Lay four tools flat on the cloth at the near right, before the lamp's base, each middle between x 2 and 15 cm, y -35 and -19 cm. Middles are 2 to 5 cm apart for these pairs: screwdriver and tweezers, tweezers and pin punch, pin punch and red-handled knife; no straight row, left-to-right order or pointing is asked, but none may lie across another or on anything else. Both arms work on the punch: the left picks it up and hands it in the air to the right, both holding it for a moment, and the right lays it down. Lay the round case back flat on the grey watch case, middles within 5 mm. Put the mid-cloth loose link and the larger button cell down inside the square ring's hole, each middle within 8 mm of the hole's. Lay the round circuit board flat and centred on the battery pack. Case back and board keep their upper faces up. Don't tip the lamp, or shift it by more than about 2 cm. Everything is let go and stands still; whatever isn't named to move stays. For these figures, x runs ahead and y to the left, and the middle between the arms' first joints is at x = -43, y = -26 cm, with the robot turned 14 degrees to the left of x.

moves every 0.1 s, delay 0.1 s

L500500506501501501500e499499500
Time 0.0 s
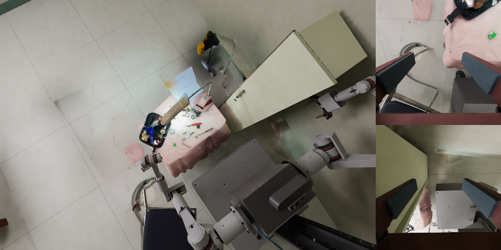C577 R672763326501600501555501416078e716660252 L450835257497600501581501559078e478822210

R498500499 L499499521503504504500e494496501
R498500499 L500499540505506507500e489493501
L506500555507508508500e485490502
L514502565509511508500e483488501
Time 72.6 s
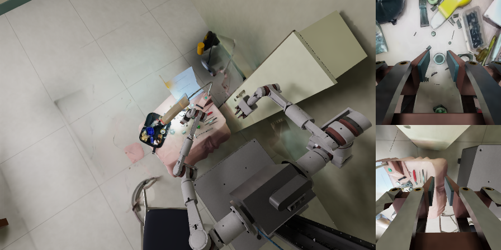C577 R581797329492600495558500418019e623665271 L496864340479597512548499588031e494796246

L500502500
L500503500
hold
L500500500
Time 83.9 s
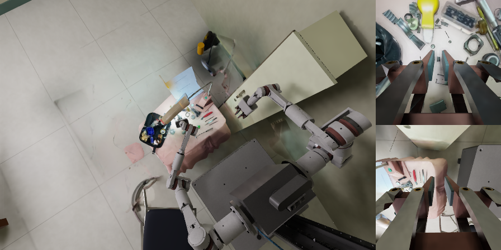C577 R581797329492600495558500418019e623665271 L490863340488592537595499531012e483813227

L500501499500500500495
L501500499500500500495
L501500500500500500495
L501501500500500500495
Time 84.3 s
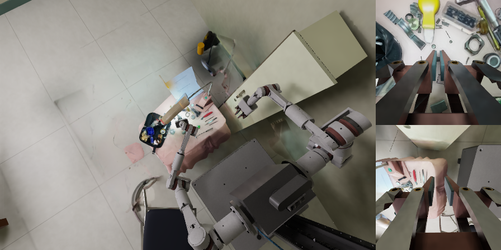C577 R581797329492600495558500418019e623665271 L490863340488592537595500531005e483813227

hold
hold
hold
L500500500500500500507
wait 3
L501495500
L500490500
L504488504
L509488507
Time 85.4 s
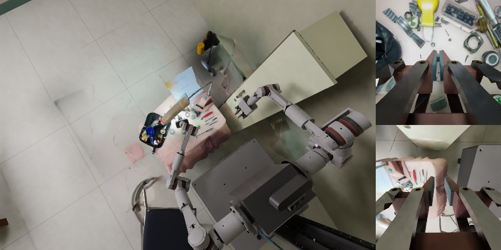C577 R581797329492600495558500418019e623665271 L491862339488592536595500531005e483812228

L510493508
L509498508
L509499508
L509500507
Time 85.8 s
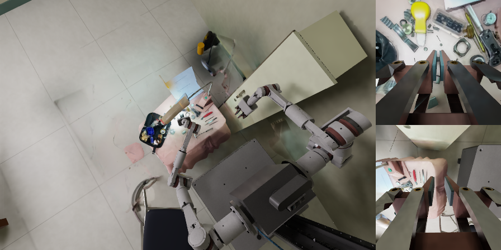C577 R581797329492600495558500418019e623665271 L495860342489593536595499531005e486810231

L509500507
L509500507
L509500508
L509500508
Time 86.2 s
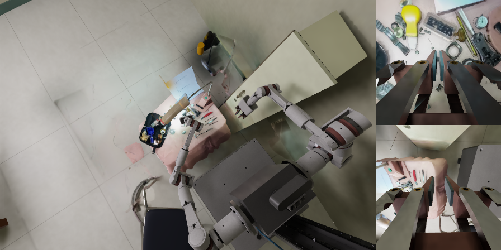C577 R581797329492600495558500418019e623665271 L499860346489593536595499531005e489809234

L505499504
L504499503
L506500505e500493506
L506500505e499494505
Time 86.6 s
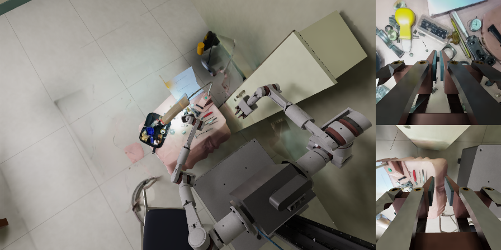C577 R581797329492600495558500418019e623665271 L501860348489592536595499531005e490808236

L504499504
L505500504
L506500505
L504500503
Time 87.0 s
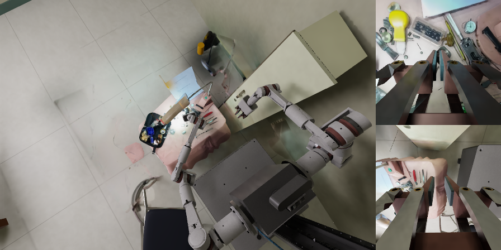C577 R581797329492600495558500418019e623665271 L503861350489593536595499531005e491806238

L503499502
L503500503
L504500503
L504500503
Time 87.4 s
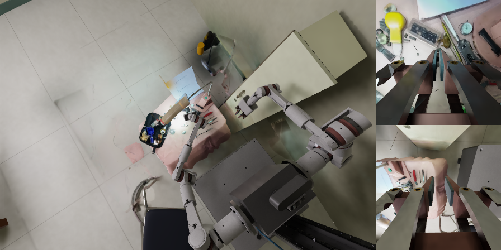C577 R581797329492600495558500418019e623665271 L505861351489593536595499531005e492805239

L503500503
L503499502
L503499502
L502500501
